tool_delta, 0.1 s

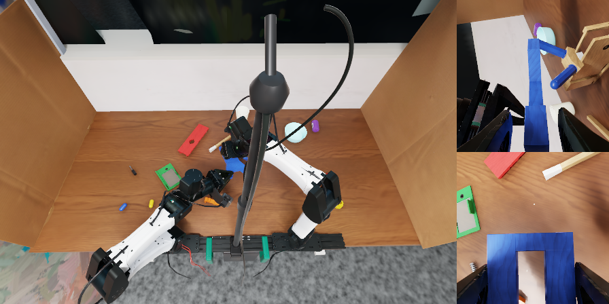R 6 769 505, -43 82 37, 88 30 36, 56. L 8 765 389, 77 30 57, -29 95 -10, 31. Camera 995, 1 84 55, 100 -1 0

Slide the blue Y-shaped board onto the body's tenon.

R500500500500500500486 L496502500501497498499
